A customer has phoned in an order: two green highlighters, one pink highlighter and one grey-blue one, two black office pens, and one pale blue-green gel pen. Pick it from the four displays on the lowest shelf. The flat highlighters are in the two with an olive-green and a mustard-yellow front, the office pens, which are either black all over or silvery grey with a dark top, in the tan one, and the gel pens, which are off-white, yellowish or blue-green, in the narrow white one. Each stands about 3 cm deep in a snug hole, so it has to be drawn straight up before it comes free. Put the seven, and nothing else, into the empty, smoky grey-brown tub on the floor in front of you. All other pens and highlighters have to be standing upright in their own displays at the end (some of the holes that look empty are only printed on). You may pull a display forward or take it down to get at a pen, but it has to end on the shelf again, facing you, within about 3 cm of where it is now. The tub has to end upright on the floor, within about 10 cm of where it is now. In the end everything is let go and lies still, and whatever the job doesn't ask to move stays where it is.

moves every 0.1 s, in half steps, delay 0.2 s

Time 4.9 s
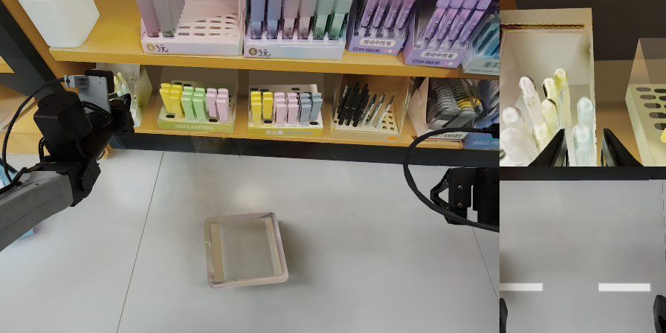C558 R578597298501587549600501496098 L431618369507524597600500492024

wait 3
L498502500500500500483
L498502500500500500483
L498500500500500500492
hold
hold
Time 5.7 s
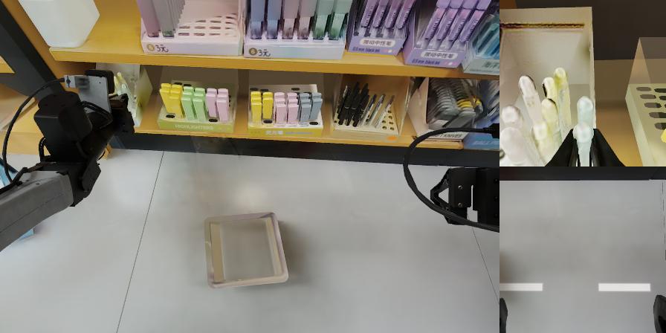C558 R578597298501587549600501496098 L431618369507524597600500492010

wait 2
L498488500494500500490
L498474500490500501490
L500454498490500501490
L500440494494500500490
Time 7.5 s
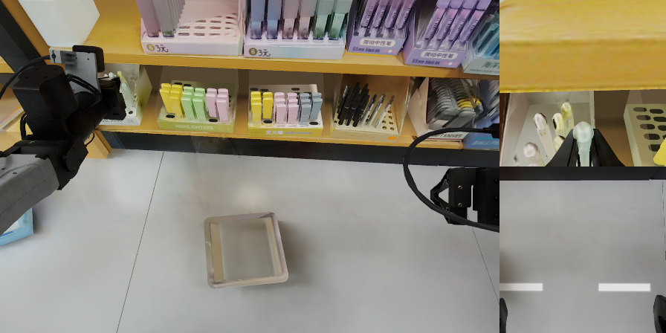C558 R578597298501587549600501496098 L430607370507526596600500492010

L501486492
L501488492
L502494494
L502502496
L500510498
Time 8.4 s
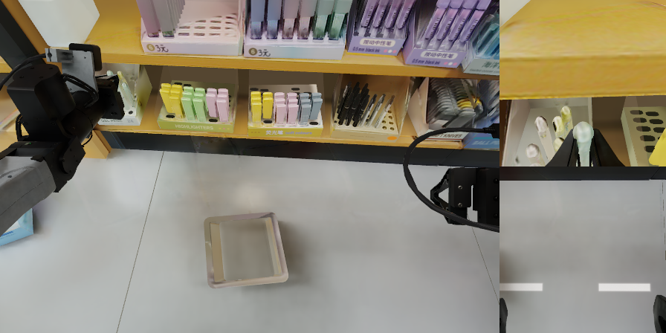C558 R578597298501587549600501496098 L430605369508524597600500492010

L499502484498498500490
L498500466494498500490
L501496434490502501490
L508490411486504501490
L535500401476514504490
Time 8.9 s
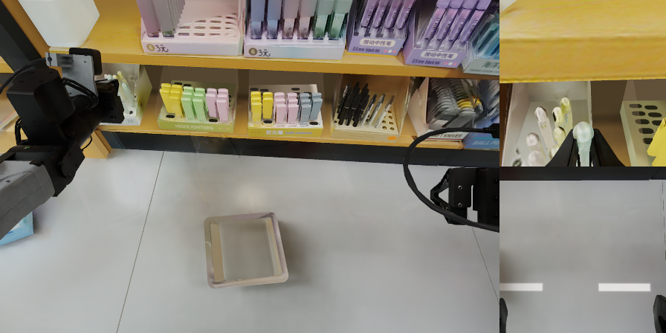C558 R578597298501587549600501496098 L430606366508526596600500492010

L563518403468524504490
L590542411460532507490
L608562412455540509490
L612570414453542513490
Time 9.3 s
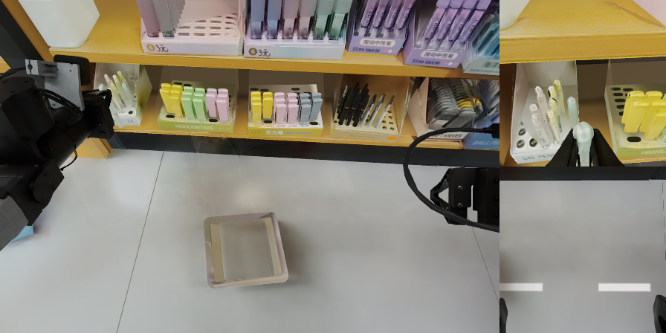C558 R578597298501587549600501496098 L435600352513531594599500486010

L608562412455542515490
L606546412459540517490
L604530412463540517490
L602520413467540518490
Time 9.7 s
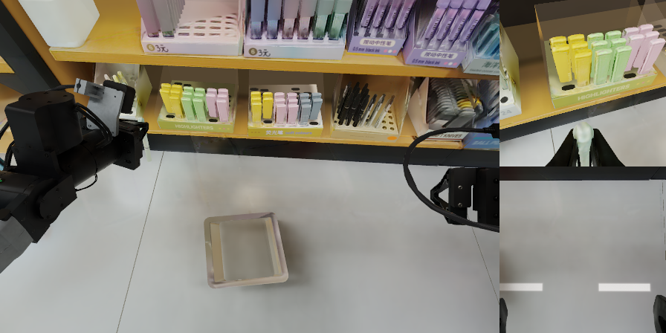C558 R578597298501587549600501496098 L453609339530550581594500465010

L600522413467540520490
L598528413467540522490
L596536415466538526490
L594544417466536530490
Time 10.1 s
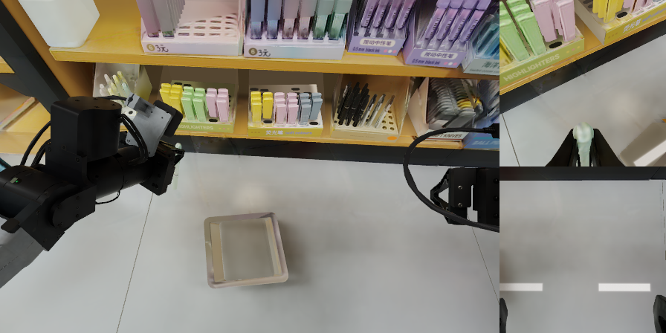C558 R578597298501587549600501496098 L471611326543563564583500445010

L590546417466534532490
L583544420470534534490
L577544424474532534490
L567542433478528534490
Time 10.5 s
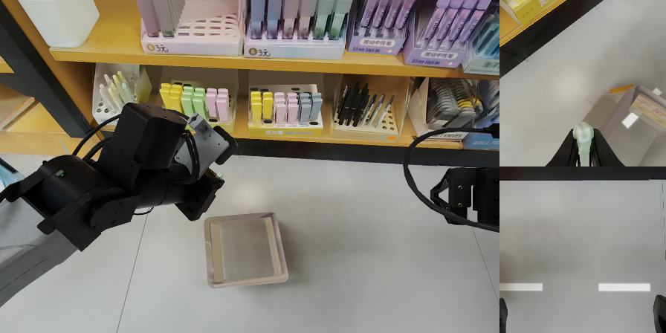C558 R578597298501587549600501496098 L489615312548576544568498427010

L558540440480524531490
L541532453486518527490
L528526464490514525490
L508520477493508519490
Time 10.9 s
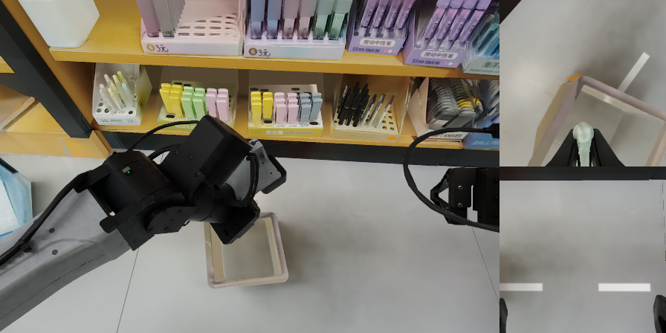C558 R578597298501587549600501496098 L502620302545585527555498417010

L499514490495504514490
L494512496497502512490
L494510498497500512490
L496510498499500510490
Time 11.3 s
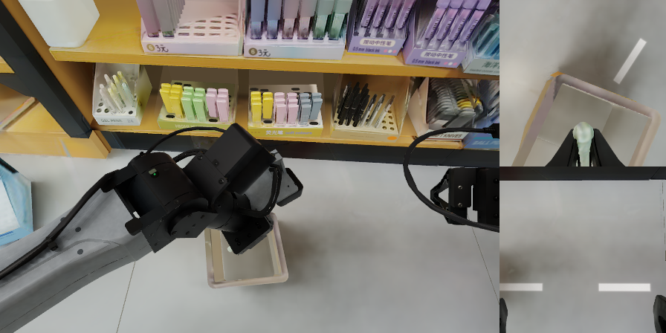C558 R578597298501587549600501496098 L505621298542588523551498414010

L496510500499500510490
L496510498499500508490
L498506498498502506490
hold
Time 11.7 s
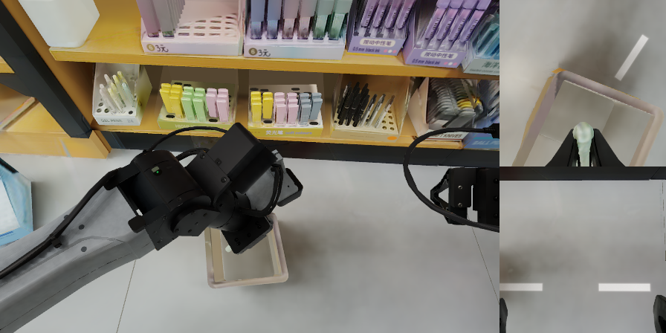C558 R578597298501587549600501496098 L505622298540589523551499414010

hold
hold
hold
hold
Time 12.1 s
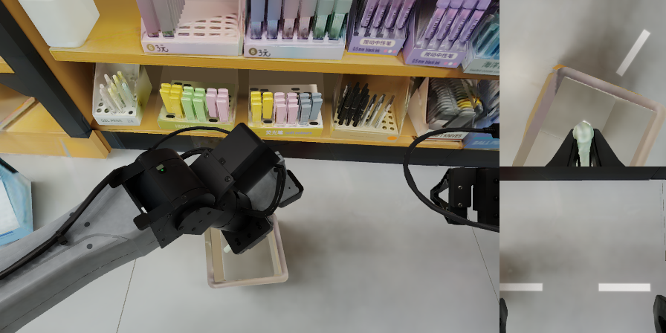C558 R578597298501587549600501496098 L504622298538590522551499414010

hold
L502514502
L502528504
L505558508
L503586510
L503602510
L507604512
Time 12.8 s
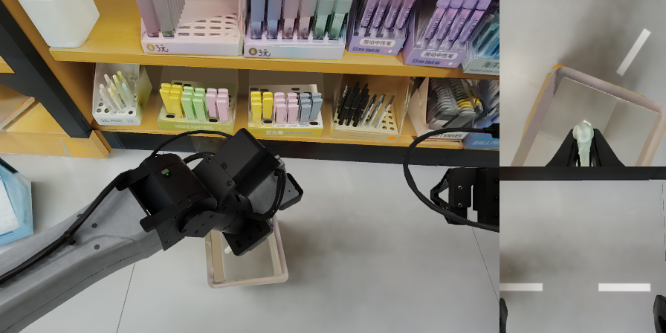C558 R578597298501587549600501496098 L505625298538590522551500414010

L511592513504498494490
L511580513505498492490
L513560515505498492490
L511548513505498492490
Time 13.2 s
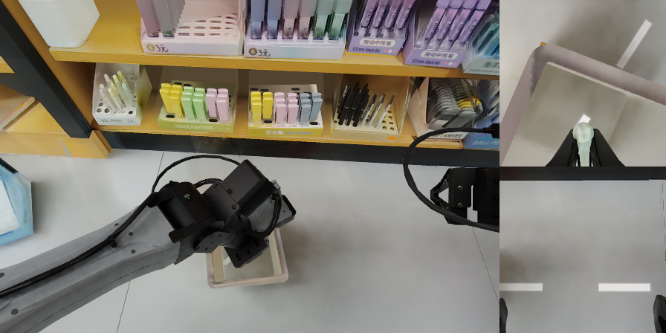C558 R578597298501587549600501496098 L504643298535592519550499413010

L509538511506498494490
L505536508504498496490
L500526504502498496514
L500520504500498498510
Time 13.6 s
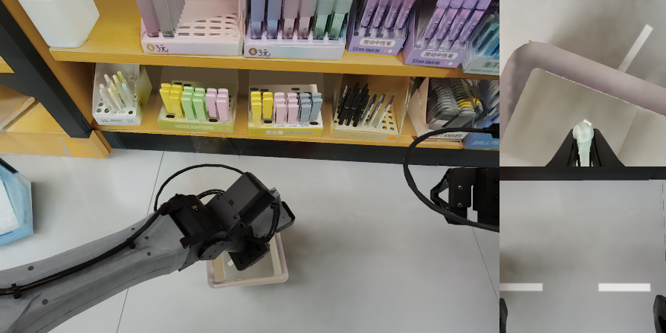C558 R578597298501587549600501496098 L505650299537590521550500413010

L498514502500498498508
L496512500
L496512498
L494514498
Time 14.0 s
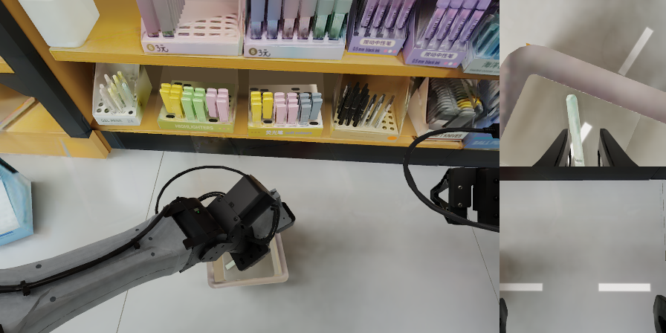C558 R578597298501587549600501496098 L506652299538590522550500413020

L494512498
L496508500
hold
hold
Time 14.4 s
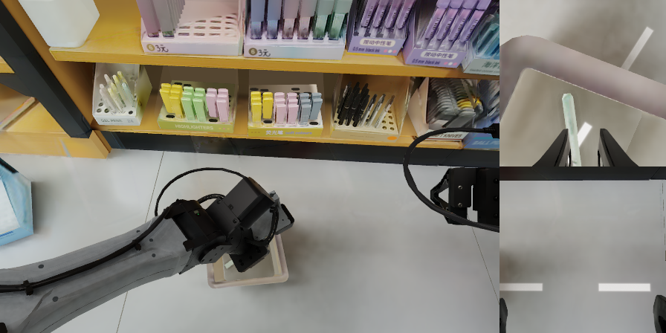C558 R578597298501587549600501496098 L505653299538590522550500413020

hold
L496502500
hold
hold
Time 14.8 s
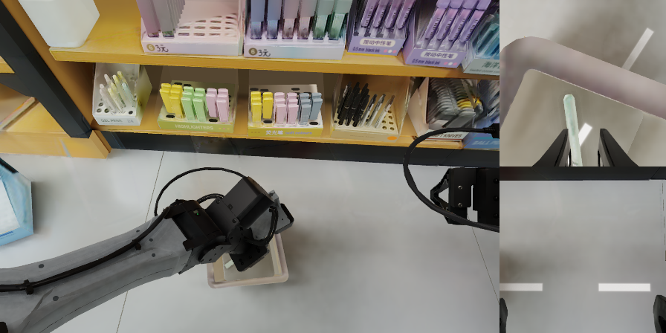C558 R578597298501587549600501496098 L505653299538590522550500414020

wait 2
L500484498
L500468498502500498500
L498432502504498494500
L500392506507498487500
L493368521515490479508
L486364529518484475508
L468398536518474475505
